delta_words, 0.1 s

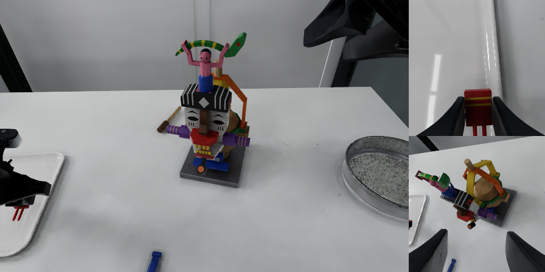R 141 118 297, -43 66 62, 90 40 19, 50. L -349 421 326, -4 91 40, 100 4 1, 25. Camera 470, -1 65 76, 100 1 0

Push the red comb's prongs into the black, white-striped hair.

R right 0 open 1 L right 19 up 20 near 8 tipaway 8 cw 7 tipleft 4 close 25
